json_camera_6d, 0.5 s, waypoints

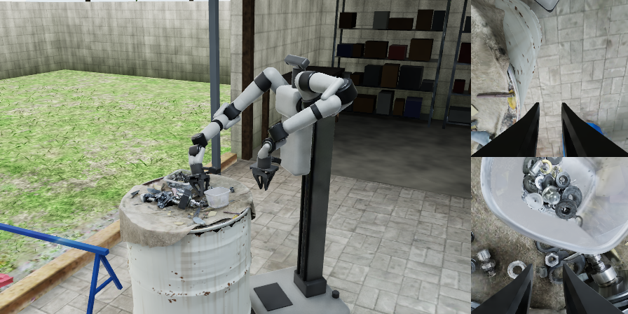R -145 161 1841, 23 97 3, -45 13 -88, 29. L 115 122 1685, 0 94 33, 83 19 -53, 21. Camera 823, 0 -94 -34
{"right": {"position": [-0.145, 0.161, 1.841], "rotation": [0.865, -0.185, -0.466, -0.447, 0.134, -0.884], "gripper": 0.029}, "left": {"position": [0.115, 0.122, 1.685], "rotation": [0.565, -0.277, 0.777, 0.825, 0.187, -0.533], "gripper": 0.021}}

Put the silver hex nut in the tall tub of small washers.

{"right": {"position": [-0.140, 0.189, 1.843], "rotation": [0.864, -0.185, -0.468, -0.449, 0.137, -0.883], "gripper": 0.030}, "left": {"position": [0.115, 0.122, 1.685], "rotation": [0.564, -0.278, 0.777, 0.825, 0.186, -0.533], "gripper": 0.021}}
